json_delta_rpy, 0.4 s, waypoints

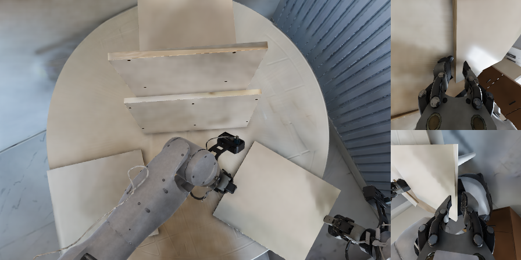R 171 -362 19, 25 43 -87, -44 -75 -50, 22. L 263 -89 20, -26 -44 -86, -44 -74 51, 23. Camera 300 -7 896, 14 1 -99, 0 -100 -1

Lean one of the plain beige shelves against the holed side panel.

{"right": {"position": {"x": 1.7, "y": 0.2, "z": -3.8}, "rotation": {"roll": 0.2, "pitch": -0.2, "yaw": -0.2}}, "left": {"position": {"x": 1.5, "y": 0.6, "z": -3.9}, "rotation": {"roll": 0.5, "pitch": -0.3, "yaw": -0.4}, "grip": 0.18}}
